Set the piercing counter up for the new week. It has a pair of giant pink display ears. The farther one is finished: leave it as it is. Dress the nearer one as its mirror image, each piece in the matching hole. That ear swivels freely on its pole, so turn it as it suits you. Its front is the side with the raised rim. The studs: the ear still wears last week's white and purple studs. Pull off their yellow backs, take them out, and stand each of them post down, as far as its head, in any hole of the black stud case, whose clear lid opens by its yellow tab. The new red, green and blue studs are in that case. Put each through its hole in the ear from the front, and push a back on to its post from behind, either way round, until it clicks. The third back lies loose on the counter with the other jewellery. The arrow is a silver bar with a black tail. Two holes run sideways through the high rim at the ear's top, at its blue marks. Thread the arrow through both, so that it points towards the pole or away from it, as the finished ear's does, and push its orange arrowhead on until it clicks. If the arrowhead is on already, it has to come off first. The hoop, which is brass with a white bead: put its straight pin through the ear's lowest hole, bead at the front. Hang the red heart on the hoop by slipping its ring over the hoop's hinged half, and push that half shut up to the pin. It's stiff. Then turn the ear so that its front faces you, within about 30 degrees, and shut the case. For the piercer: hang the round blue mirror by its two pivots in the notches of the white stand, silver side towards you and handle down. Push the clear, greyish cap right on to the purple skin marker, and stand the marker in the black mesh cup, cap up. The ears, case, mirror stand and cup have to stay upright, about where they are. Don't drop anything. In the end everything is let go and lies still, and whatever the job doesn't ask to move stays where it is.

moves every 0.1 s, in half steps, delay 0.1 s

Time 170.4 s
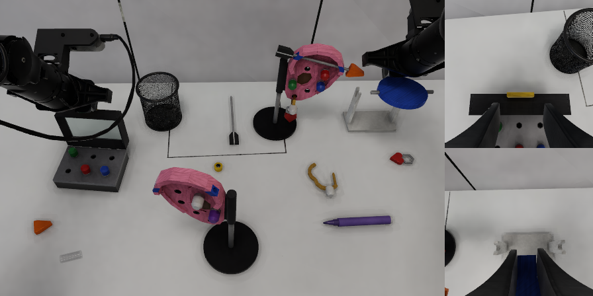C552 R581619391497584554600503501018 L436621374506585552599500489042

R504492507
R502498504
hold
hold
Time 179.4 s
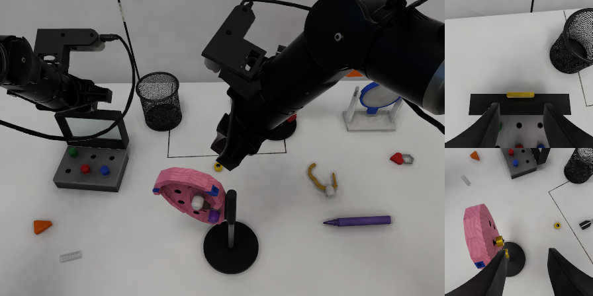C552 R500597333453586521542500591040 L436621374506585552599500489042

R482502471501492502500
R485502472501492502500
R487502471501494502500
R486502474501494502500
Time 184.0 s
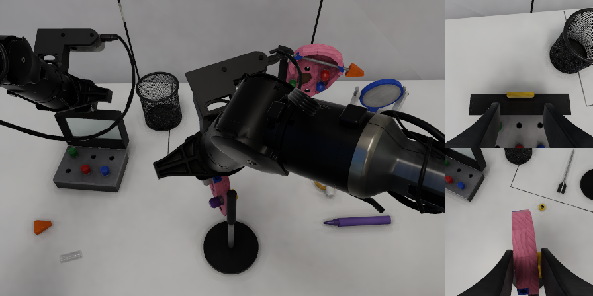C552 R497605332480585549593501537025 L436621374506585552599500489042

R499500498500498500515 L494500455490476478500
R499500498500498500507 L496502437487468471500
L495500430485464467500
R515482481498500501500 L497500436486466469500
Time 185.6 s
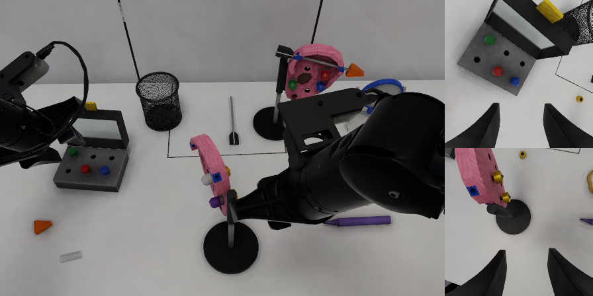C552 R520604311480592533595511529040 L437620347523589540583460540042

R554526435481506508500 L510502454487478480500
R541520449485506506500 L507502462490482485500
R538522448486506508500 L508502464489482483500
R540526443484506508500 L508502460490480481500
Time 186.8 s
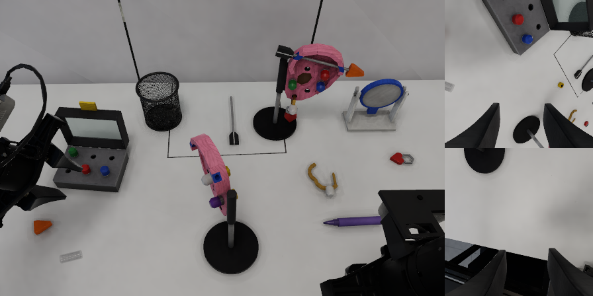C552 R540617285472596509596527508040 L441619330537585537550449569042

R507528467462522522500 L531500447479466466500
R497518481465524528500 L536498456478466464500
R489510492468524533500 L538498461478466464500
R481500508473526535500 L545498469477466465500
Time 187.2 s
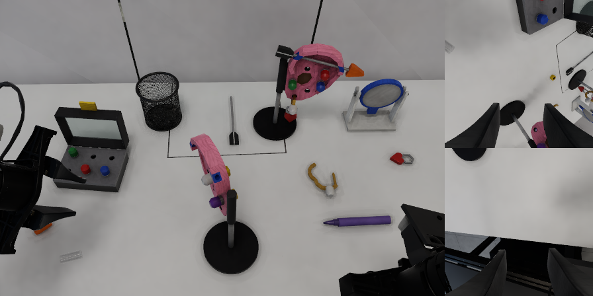C552 R543621281461592496592538488040 L446618323545581537526448582042

R476494515477526537500 L549498476475466466500
R470484532480528538500 L558496485475466466495
R464478547483530541500 L563496491475466466495
R459474563487526534500 L561496499476470472494
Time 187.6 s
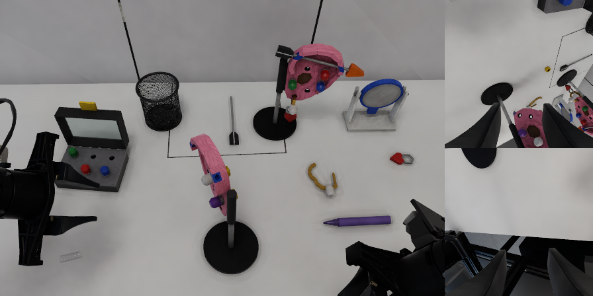C552 R540621285444582492580551469040 L454617320553577536501457590039

R455472574493522529500 L554498508479472477500
R455470581495520525500 L552502513480474479500
R467478561498516517500 L536502512486482487500
R465482562499514514493 L539502513486484487500
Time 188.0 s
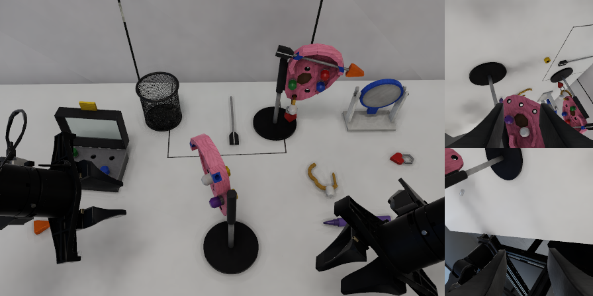C552 R533618295432573494567559456040 L463616321558574535483468593034

R462482568497516515493 L545502512484482486500
R454482579495518516500 L555502514480480484500
R465484562496516514500 L542502511484484486500
R463488563496516514500 L543504509482484487493
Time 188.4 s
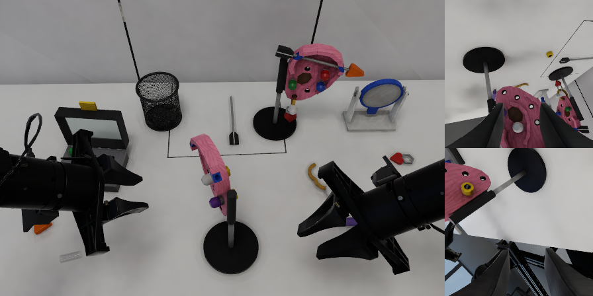C552 R528616306427568498560563450033 L471616322560572534473477594034

R459490567494516514500 L548504506482482487493
R452490580493518517500 L559504505478480484500
R463490563494516514500 L543506504483484489500
R461494564493518513494 L549506508485486490500
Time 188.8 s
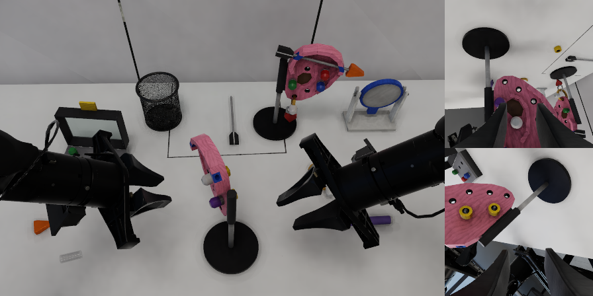C552 R522615316423564501552564444033 L479615323562571533465488593028

R458496566491518514494 L558506512486486491500
R454498572492518515500 L565504515485486490500
R462498561493516513500 L554504512486488491500
R464498547495514512500 L532506508491492496500
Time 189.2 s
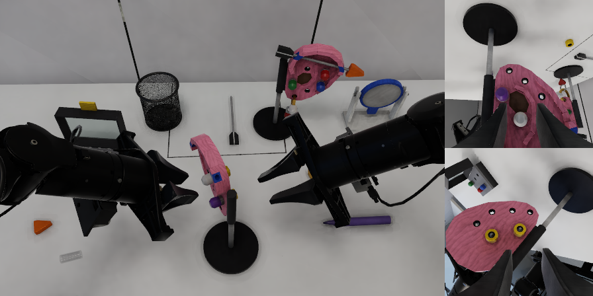C552 R516616326420559505544565437028 L488615325564570532459496591028

R464498535496512509500 L514506504495494498500
R465498528496510509500 L504506503
R469498523497510506500 L501506502
R475498520497508506500 L500506500
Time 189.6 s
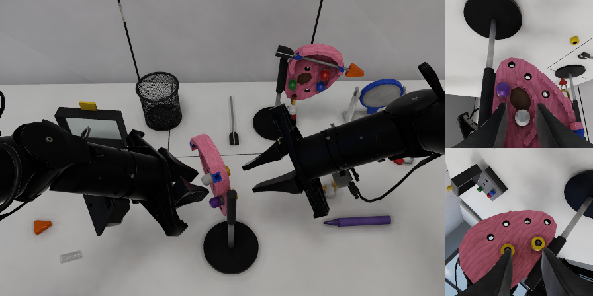C552 R510617330418557507539564434028 L491615326564570532456499590028

R478496518498508505500 L501506502
R480496518498508505500 L500506500
R482496517498508505500 L500504500
R482496517498506505500
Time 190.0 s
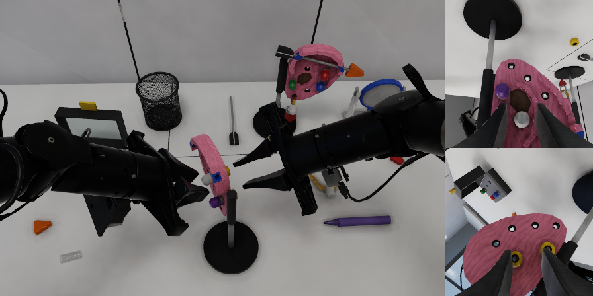C552 R507618332418556509536564432028 L491616326564570532456500590028

R485496515498506505500
R490496512498504505500
R493494508500504504500
R495494507
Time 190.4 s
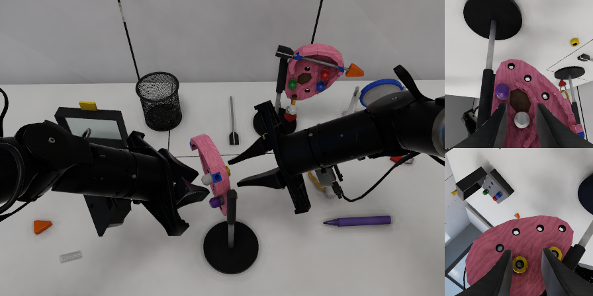C552 R505618333417555509535564431028 L491616326564570532456500590028

R497494506
R497494506
R496496505
R497498504
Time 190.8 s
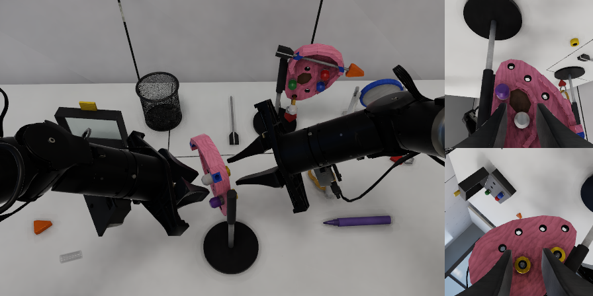C552 R505618334416554510533564431028 L491616326564570532456500590028

hold
hold
hold
R494498497 L509500504
R488498495 L515498508
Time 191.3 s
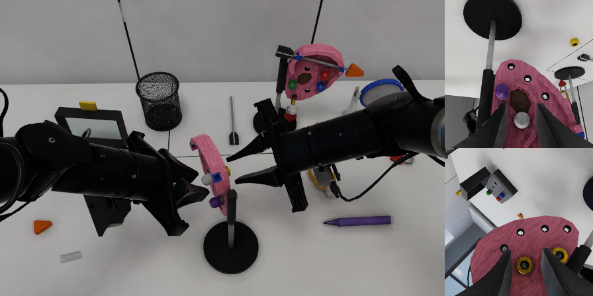C552 R505617334416554511533565431028 L491616326564570532456500590028

R485498492498502501500 L517498511500502500500
R488496495 L511496508
R490496494 L511496508
R490498494 L513496507
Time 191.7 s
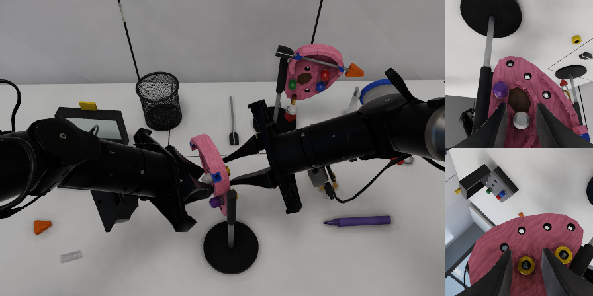C552 R502617334416554511533565431028 L493616327564570531456500590028

R487496493 L515496508
R489496492 L515496508
R493496495 L509498504
R498496496 L504498503
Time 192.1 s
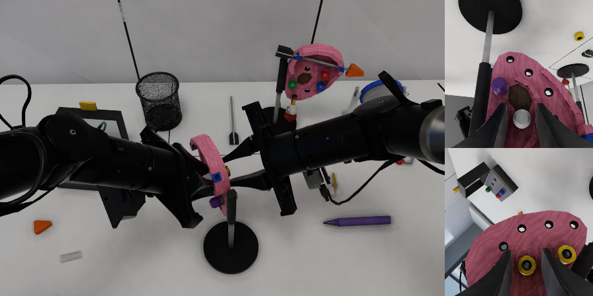C552 R500617333416554511533565431028 L495616328564570531457500590028

R501496497
R501496497
R501496497
R501496497
R501496497
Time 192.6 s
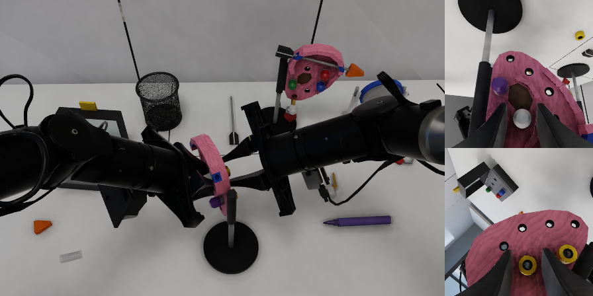C552 R500617333416554511532564430028 L496616328564570531457500590028

hold
hold
hold
hold
R500502500499500498473 L501498502499500498473
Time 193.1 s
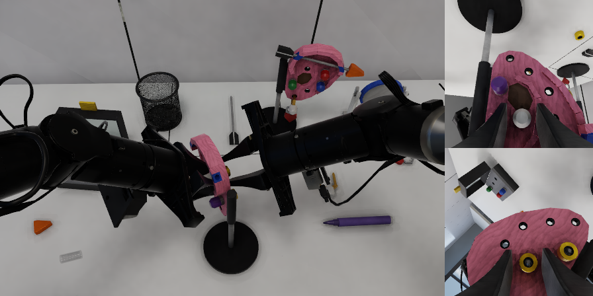C552 R500617333416553511532564430028 L496616328564570531457500590028

R500500500499500498473 L501498502500500500473
R500500500500500500485 L500500500500502500486
R500502500502500499485 L500500500499500498486
R499502498502498499485 L500500500500500500486
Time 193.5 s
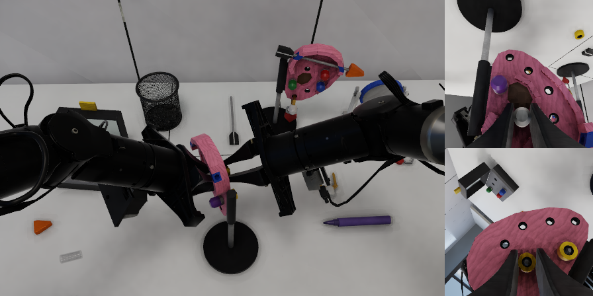C552 R500617333416554511531564429016 L496616329564570531457500590015

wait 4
R505500502
R509500504
R515500508
R518500508
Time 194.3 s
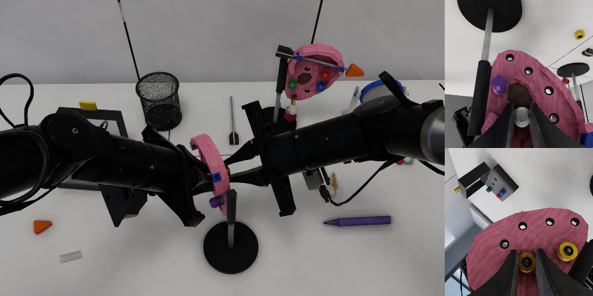C552 R500617333416554511532564430016 L496616329564570531457500590015

R522500511
R525500514
R527502517
R528502519
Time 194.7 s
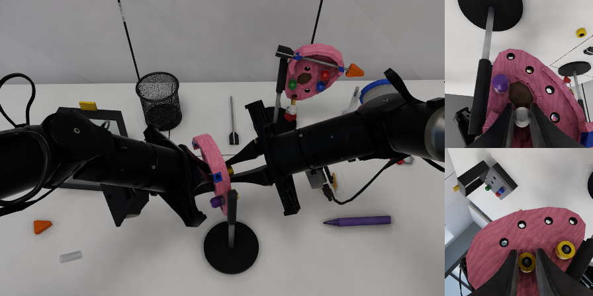C552 R502616332416553510533564430016 L497615328565570531457500590015

R523502517
R512502510
R505500504
R504500503
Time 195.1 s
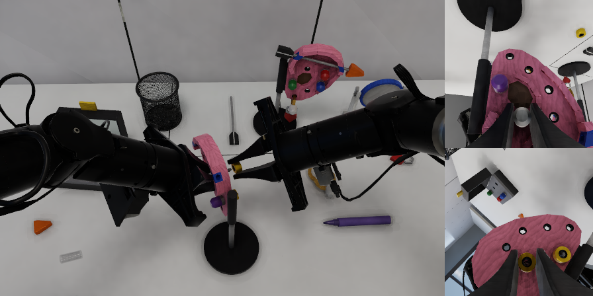C552 R505617334417554511532564430016 L496615328564570531457500590015

R505500504
R505500504
R502500504
hold
hold
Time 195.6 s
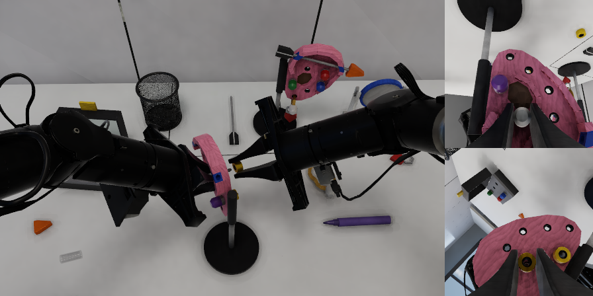C552 R505617335416554511532564430016 L496616328564570531457500590015

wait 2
R519498510510504490490
R537498519524506481490
R537522528531508470490
R528550531534510466490
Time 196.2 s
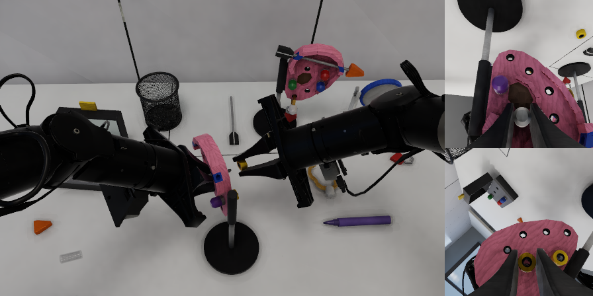C552 R508617336419557515535566434016 L496616328564570531457500590015

R521570527532508462490
R516576521531504461490
R519574519528504460490
R523572517528502458490
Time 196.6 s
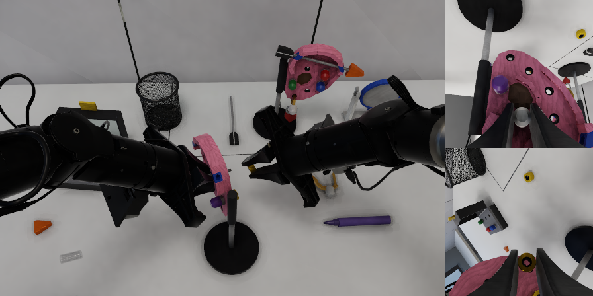C552 R512627341433568528548569446016 L496616328564570531457500590015

R526566515526502459490
R530562514526500459490
R534556509527498456490
R537552510527498456490
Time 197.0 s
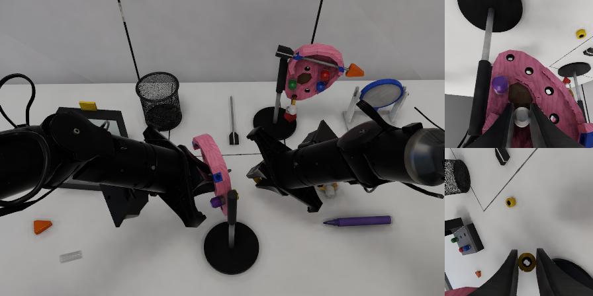C552 R515637343448577538563564457016 L496616328564570531457500590015

R539546509525498457490
R541542505524496456490
R543538504524496456490
R543534504524496456490
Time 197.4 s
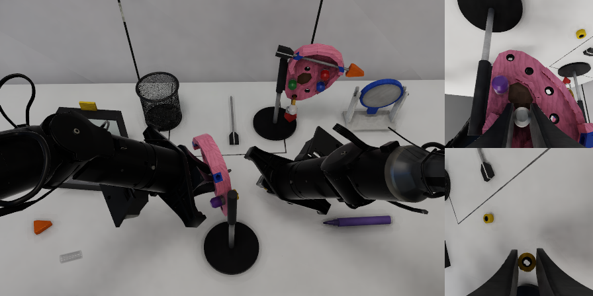C552 R521644344465581547578553467016 L496616328564570531457500590015

R545528503523494454490
R544522502523492454490
R546516501523492454490
R547512500521494455490
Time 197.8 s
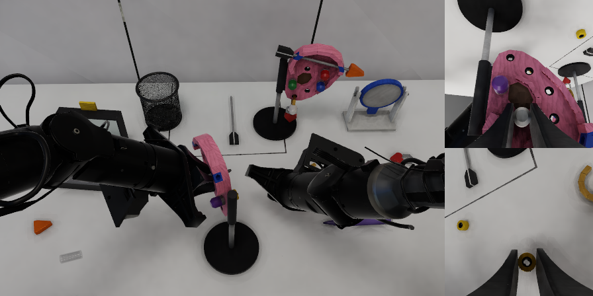C552 R526648345482581556590537477016 L496616328564570531457500590015

R547508500523492454490
R547504500522492452490
R545508499521492455490
R539510497519492458490
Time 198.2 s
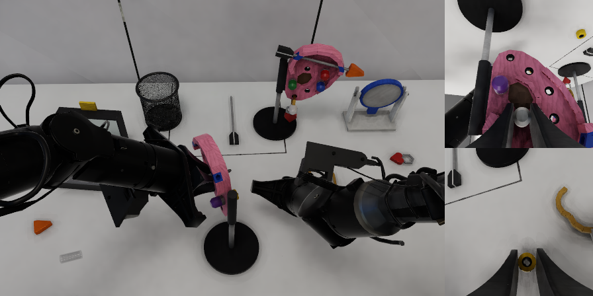C552 R533649345497577564597516485016 L496616328564570531457500590015

R530510497515496469490
R520510499510498481490
R512510501508498489490
R509512500506500494490
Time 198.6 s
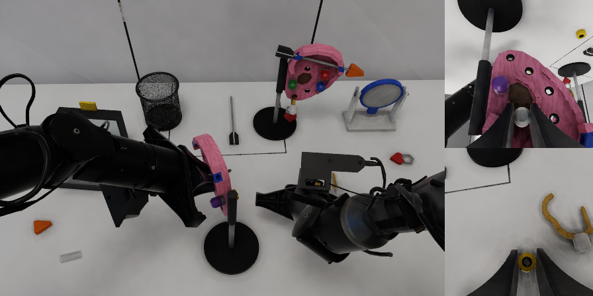C552 R536652345506573568599503489016 L496616328564570531457500590015

R508514498504500495490
R506514499
R506510499
R506504499
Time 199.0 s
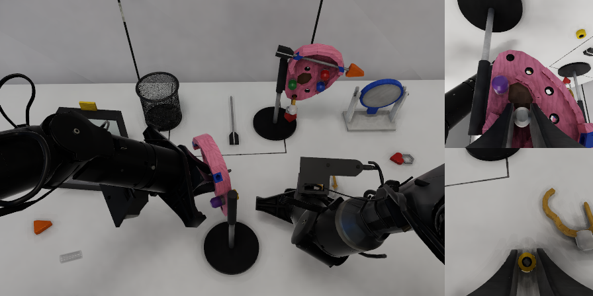C552 R537655345506573568599502489016 L496616328564570531457500590015

R506500499
R506500499
R505500497
R505500497
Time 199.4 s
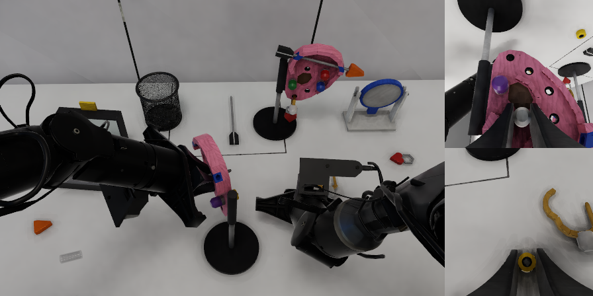C552 R536655345506572569599502489016 L496616328564570531457500590015

R505500497
R505500497
R505500497
hold
